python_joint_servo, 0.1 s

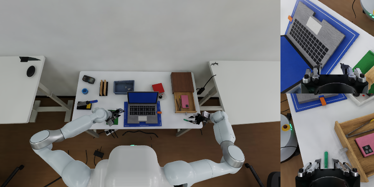R joints -14 15 -48 59 34 14 -61, 404 -509 44, 17 46 -87, 94 -35 0, 31. L joints 0 -36 61 -106 23 1 39, 459 81 96, 31 -43 -85, -51 68 -53, 49. Camera 77 -47 1375, 40 -2 -91, -3 -100 2
right.servo_j([-0.249, 0.263, -0.836, 1.035, 0.589, 0.240, -1.068])
right.gripper.move(0.031)
left.servo_j([-0.005, -0.629, 1.060, -1.858, 0.396, 0.026, 0.686])
left.gripper.move(0.049)

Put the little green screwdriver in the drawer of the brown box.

right.servo_j([-0.250, 0.265, -0.836, 1.035, 0.590, 0.243, -1.068])
right.gripper.move(0.032)
left.servo_j([-0.007, -0.626, 1.058, -1.860, 0.400, 0.025, 0.690])
left.gripper.move(0.050)
